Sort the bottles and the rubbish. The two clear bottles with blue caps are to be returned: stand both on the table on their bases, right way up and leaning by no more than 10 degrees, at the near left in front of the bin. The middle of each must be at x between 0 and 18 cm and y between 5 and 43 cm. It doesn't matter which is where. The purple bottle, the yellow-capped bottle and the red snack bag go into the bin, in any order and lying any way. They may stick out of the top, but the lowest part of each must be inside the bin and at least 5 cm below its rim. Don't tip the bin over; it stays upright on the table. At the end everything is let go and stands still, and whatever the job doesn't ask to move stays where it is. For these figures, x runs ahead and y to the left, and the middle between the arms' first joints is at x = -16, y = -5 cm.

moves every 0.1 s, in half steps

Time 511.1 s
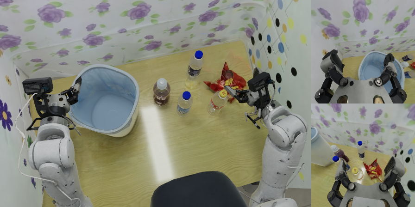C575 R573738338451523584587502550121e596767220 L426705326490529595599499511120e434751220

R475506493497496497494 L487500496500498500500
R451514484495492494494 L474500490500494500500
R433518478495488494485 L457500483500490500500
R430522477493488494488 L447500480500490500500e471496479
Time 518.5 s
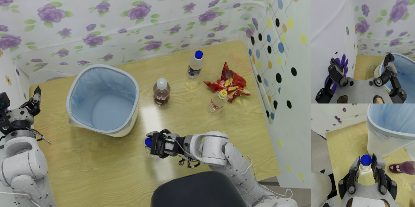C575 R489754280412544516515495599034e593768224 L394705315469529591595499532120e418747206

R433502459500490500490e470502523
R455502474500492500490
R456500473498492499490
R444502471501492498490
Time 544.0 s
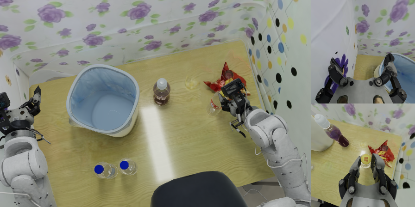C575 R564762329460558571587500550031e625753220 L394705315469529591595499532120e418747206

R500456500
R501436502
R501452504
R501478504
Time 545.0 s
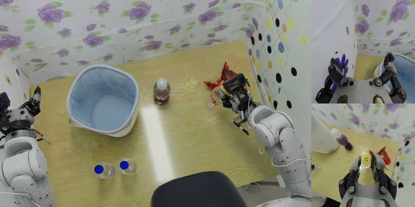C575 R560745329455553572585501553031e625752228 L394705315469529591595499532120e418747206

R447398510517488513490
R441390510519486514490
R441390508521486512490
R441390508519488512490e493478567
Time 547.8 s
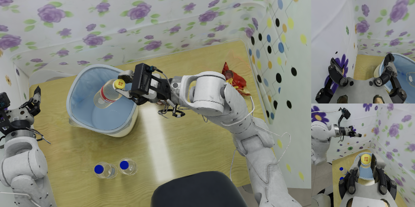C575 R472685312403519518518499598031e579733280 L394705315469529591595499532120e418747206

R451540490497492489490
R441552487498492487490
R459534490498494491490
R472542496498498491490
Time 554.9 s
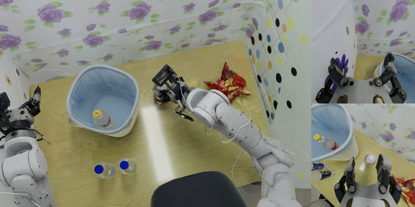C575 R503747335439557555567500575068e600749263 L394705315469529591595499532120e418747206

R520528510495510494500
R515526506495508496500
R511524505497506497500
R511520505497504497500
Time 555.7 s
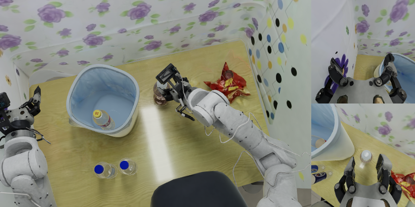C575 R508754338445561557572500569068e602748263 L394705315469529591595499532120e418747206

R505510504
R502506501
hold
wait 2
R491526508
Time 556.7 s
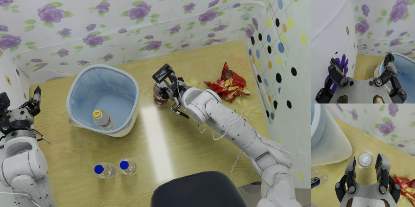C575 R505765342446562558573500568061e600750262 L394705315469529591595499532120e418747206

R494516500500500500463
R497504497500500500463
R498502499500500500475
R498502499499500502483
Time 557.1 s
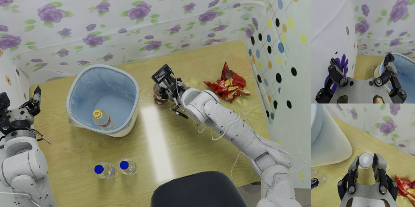C575 R505766342446561558573499568041e599751261 L394705315469529591595499532120e418747206

R499502498499500502483
R501502498498500499483
R501492498
R500482500
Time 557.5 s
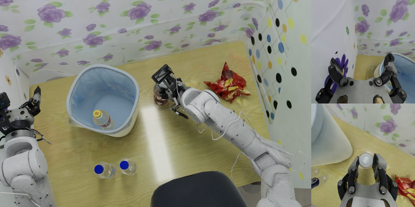C575 R505766342447562557573500568041e599750262 L394705315469529591595499532120e418747206

R498456501
R498436501
R497450503
R499478504
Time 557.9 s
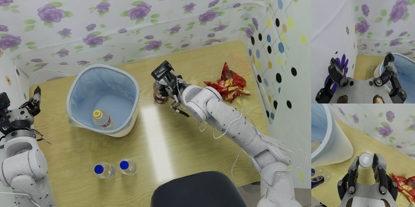C575 R505758342447562557573500568041e598748265 L394705315469529591595499532120e418747206

R499494502
R499496502
hold
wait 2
R497466503505500506490
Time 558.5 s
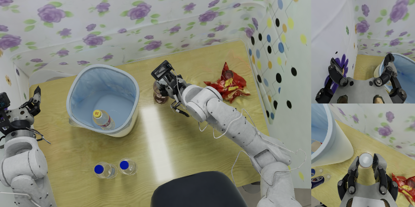C575 R505757342446562557573500568041e598748265 L394705315469529591595499532120e418747206

R494434507510500509490
R491400510516502511490
R489386509517504513490
R487376509517502513490
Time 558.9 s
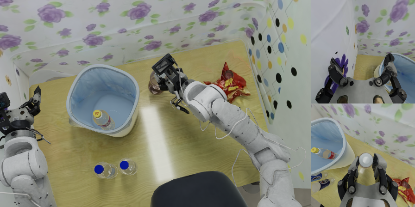C575 R503738344443551564574500567041e596745268 L394705315469529591595499532120e418747206

R489376509517502513490
R488374511519502514490
R487376509517502513490
R482376505517502513490
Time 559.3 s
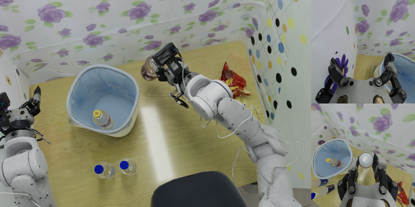C575 R500713346440538570575499566041e592740274 L394705315469529591595499532120e418747206

R478376504517504513490
R468382495519504514490
R458386488520502516490
R435408466515494513490
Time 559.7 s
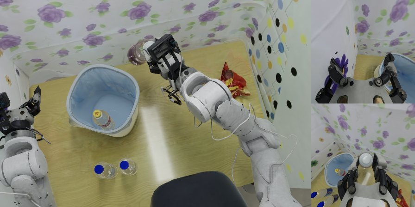C575 R495692345438524575577499564041e585734279 L394705315469529591595499532120e418747206

R422424454510488507490
R423460450506484502490
R434488456502486501490
R438504457499488498490
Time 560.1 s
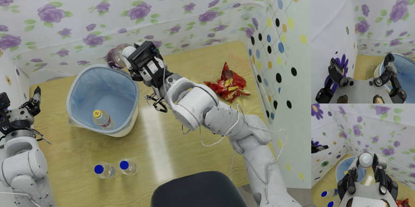C575 R479683335430519569570499571041e575730282 L394705315469529591595499532120e418747206

R457502469499492498490
R458512473501490498490
R448526472500490500490
R436536463499488498490
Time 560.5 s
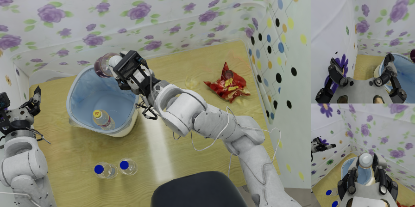C575 R469685329426519564565499576041e570730281 L394705315469529591595499532120e418747206

R457526475499492498490e488502497
R466536488495496494490
R464552494491502489490
R457566492487502486490
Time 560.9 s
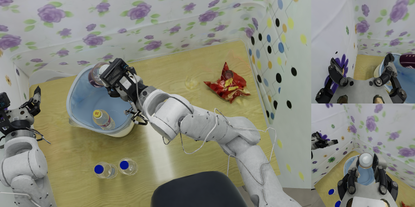C575 R461693326426525562564499577041e566730280 L394705315469529591595499532120e418747206

R469544491493500490490
R479548502495502490490
R481560509493504490490
R478576510489504488490
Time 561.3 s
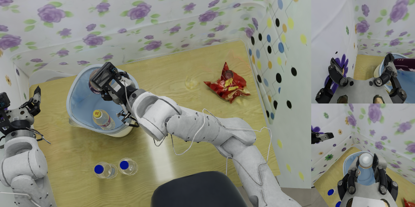C575 R457704326429534562565499576041e563731279 L394705315469529591595499532120e418747206

R485554508492502491490
R485552508494502492490
R482562511493502490490
R480578511489502486490
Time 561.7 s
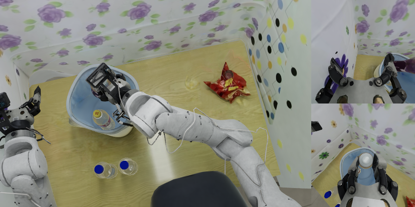C575 R454715329432542561567499574041e561732278 L394705315469529591595499532120e418747206

R487554509492502491490
R485554508494502492490
R483564510493502490490
R480580511489502486490
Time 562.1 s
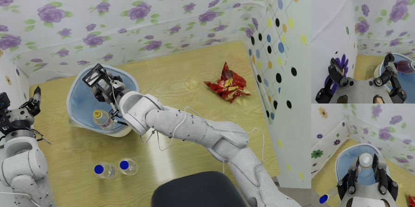C575 R451725331436548560568499573041e558733277 L394705315469529591595499532120e418747206

R485554508492502491490
R485554508494502492490
R483562510494500492490
R480578511493500490490
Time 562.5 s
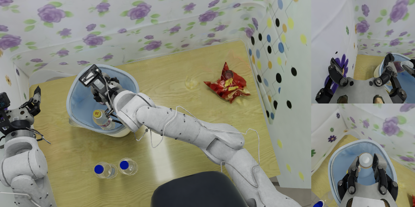C575 R448736333439554558569499573041e555733275 L394705315469529591595499532120e418747206

R488556507494500492490
R486554506493500494490
R483562510495500494490
R483570510494500492490
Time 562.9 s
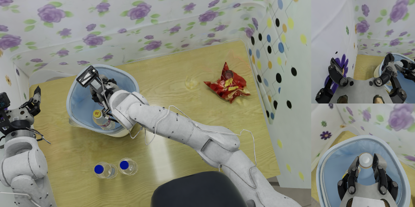C575 R444750335442560556569499572041e551734273 L394705315469529591595499532120e418747206

R486556506495500494490
R488542505497500495490
R491538504497500495490
R493534504
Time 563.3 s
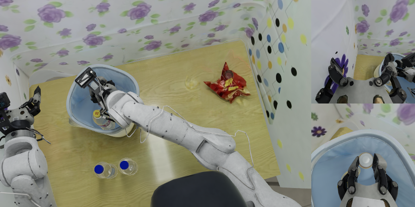C575 R442758337444562555569498572041e548733271 L394705315469529591595499532120e418747206

R493526502497498497490
R496524501
R495518503
R495516503
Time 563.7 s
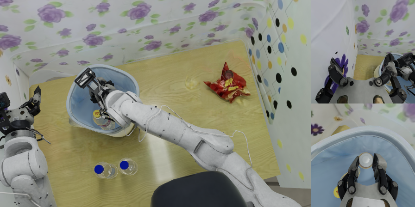C575 R441761337445564554569499573041e546733270 L394705315469529591595499532120e418747206

R496516501499500498490
R496518501
R498512501
R500506500e502492507
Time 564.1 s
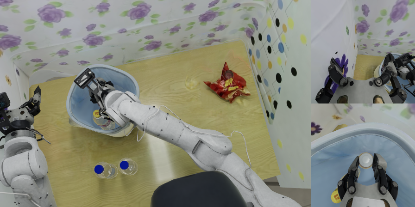C575 R440764337445564553569499573041e545733270 L394705315469529591595499532120e418747206

Re502492507
R503502503
hold
hold
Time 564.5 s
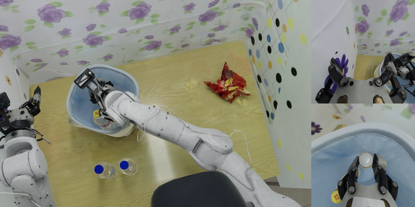C575 R440764338445564553569498573041e545732271 L394705315469529591595499532120e418747206

hold
hold
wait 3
R498500499498500499526
R498500499498500499526
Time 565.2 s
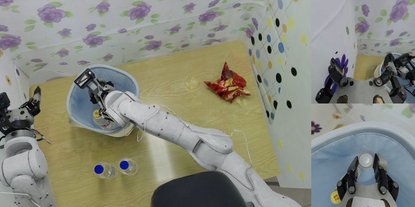C575 R440764338445565553569499573054e545732271 L394705315469529591595499532120e418747206

R500498500500500500520
R500500500500500500505
hold
hold
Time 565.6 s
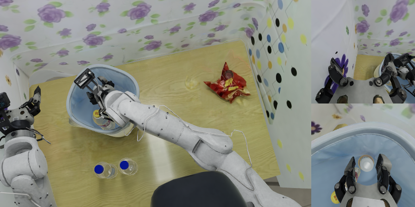C575 R440764338445565553569498573066e545732271 L394705315469529591595499532120e418747206

hold
R508470494502504501500
R516442488503508503500
R520408481507512506500
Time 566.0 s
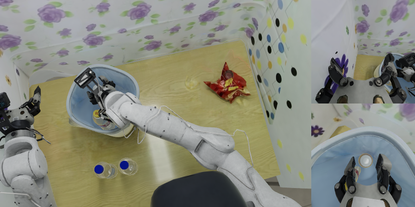C575 R442757336447564556572499569066e548732272 L394705315469529591595499532120e418747206

R526396474508514507500
R544396477510514507500
R565408486510516507500
R575444499508514507500
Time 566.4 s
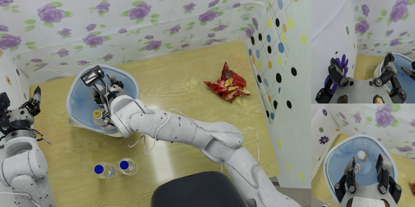C575 R453739333452558565580499560066e555731276 L394705315469529591595499532120e418747206

R572472504507510504500
R572492509505512504500
R544494505503506503500e528522496
R545500503502506501500e528526491
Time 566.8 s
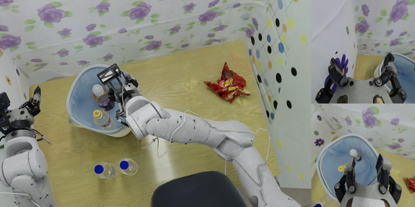C575 R465736334455555571584498555066e564734277 L394705315469529591595499532120e418747206

R561502505501508502500
R574502511503510505500
R548500508503506503500
R546500507503506503500
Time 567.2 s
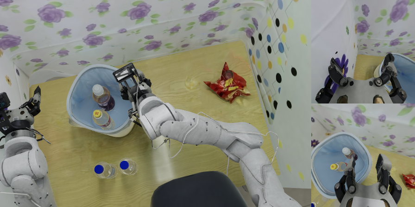C575 R476736336458553574586499550066e571738277 L394705315469529591595499532120e418747206

R560500509503508503500e537528482
R577502514503512503500e544534477
R547504503501506502500
R548502506503506503500
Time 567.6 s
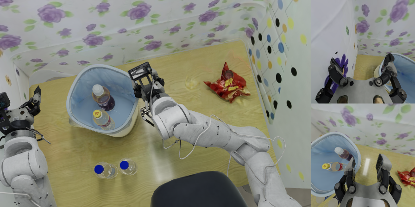C575 R488736338461550577589499545066e579743273 L394705315469529591595499532120e418747206

R562500510503508503500
R575502514503512503500e543528473
R548500508503508503500e520526475
R547506503501506504500
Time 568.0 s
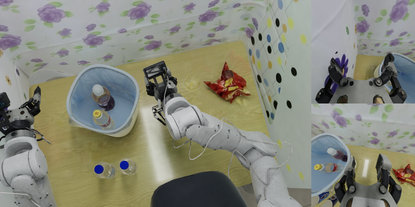C575 R500736340465547581592500540066e586747270 L394705315469529591595499532120e418747206

R562502508503508503500
R576500512503510503500
R546500505503506503500e522520475
R548500508503506503500e517524470
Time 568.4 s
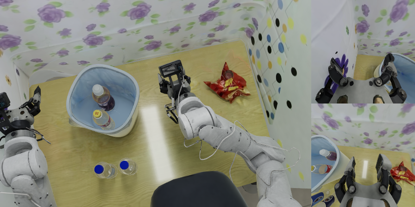C575 R512736342468545584594501535066e594749265 L394705315469529591595499532120e418747206

R558504507503508503500
R576502512503512503500
R548502506501506502500
R548502506503506503500
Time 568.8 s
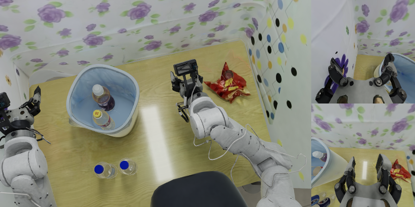C575 R523736344472542586595502530066e600752260 L394705315469529591595499532120e418747206

R562502508503508503500e526518462
R576506512503512503500e527520456
R548504506503508503500
R547510503501506502500
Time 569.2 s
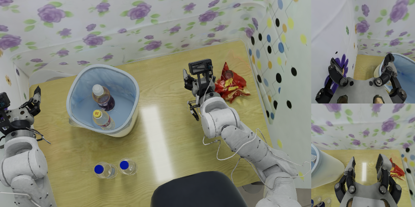C575 R534737345476540589597504524066e605754253 L394705315469529591595499532120e418747206

R561514505503508503500
R576518510505512504500
R547516503502508501500e509516461
R546520501498504499496e509514461
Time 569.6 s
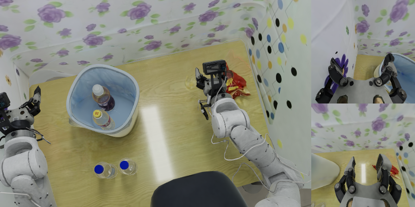C575 R546739347481537591598505519066e610756246 L394705315469529591595499532120e418747206

R552526501
R572532504498502501500
R548524501
R546528501498500501500
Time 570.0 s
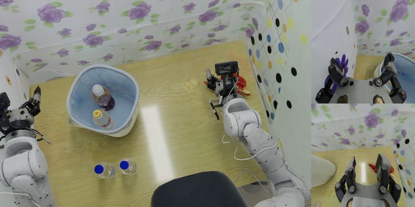C575 R556744347480538590598506519063e615756238 L394705315469529591595499532120e418747206

R548538499496496501500
R566550503492498498500
R543532502
R542534500496500499500
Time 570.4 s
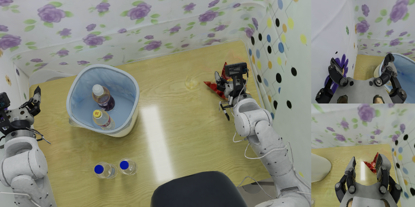C575 R565751348478541589598507521063e619756231 L394705315469529591595499532120e418747206

R544544498496496501500
R559558498494498500500
R540538499
R538538497496500499500
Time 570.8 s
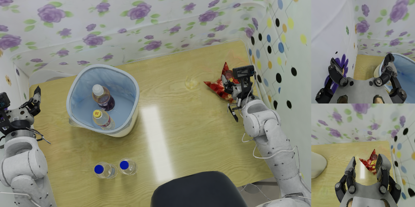C575 R573760347476543587597508523063e622755225 L394705315469529591595499532120e418747206

R544544498496496501500
R557558498492498500500
R540538499
R538536499496498499500
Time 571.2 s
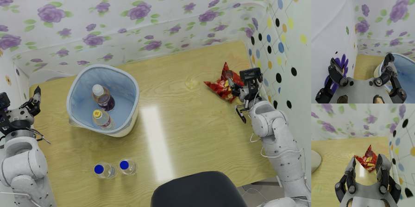C575 R581768347474546585596508525063e623754220 L394705315469529591595499532120e418747206

R542542500496496501500
R552550499e501500484
R538538499496498499500
R530532498
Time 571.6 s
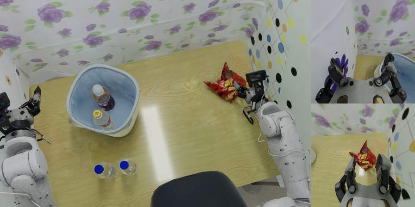C575 R588775347472548583596509527063e624754218 L394705315469529591595499532120e418747206

R527524500
R523522498498500501500
R519518499
R515514500498498499500
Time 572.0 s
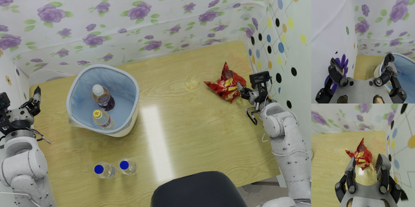C575 R593780347472549582596510527063e625753217 L394705315469529591595499532120e418747206

R513512500
R512510501
R513510500
R511510499498500499500
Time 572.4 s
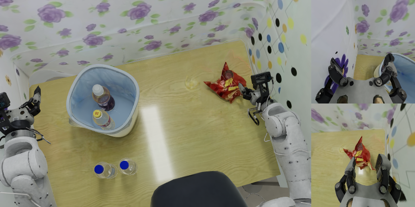C575 R595782347471550582596510528063e625753217 L394705315469529591595499532120e418747206

R508508500
R504504501
hold
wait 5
R496516507499500502491
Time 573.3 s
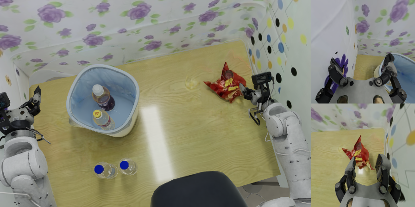C575 R596783347471550582596510528061e625753217 L394705315469529591595499532120e418747206

R494532515499500502491
R492544519500500500486
R492546521500500500491
R491542518499500502489
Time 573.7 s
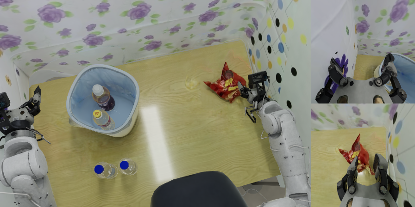C575 R595791351471550582596510528046e623754220 L394705315469529591595499532120e418747206

R494536515499500502493
R495520509500500500460
R497508503500500500460
R498502499500500500471
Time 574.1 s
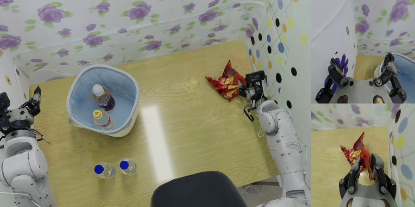C575 R594794353471549582595510528027e622755222 L394705315469529591595499532120e418747206

R501506498498500499474
R501506498498500499475
R501506496498500499476
R501506496498500499476
R501494496
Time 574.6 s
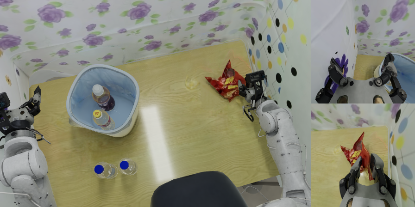C575 R594794353470549582595511528025e622755222 L394705315469529591595499532120e418747206

R501484498
R500446500
R501410502
R501428504
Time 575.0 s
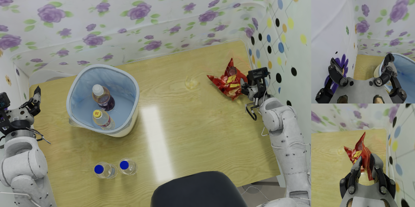C575 R594784352471551581595511528022e624754222 L394705315469529591595499532120e418747206

R501470502504500501479
R500498500502500501480
R499496502502500501481
R499496502500500500481
